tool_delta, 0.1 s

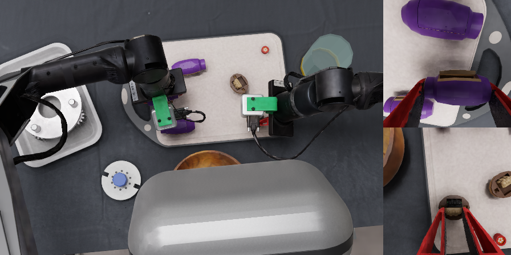R 148 986 192, -43 90 0, 0 0 100, 20. L -63 994 242, 5 100 -3, -97 4 -22, 67. Camera 1038, 0 99 17, 100 0 0

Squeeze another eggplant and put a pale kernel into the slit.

R537505474494507493494 L496492474525510481459
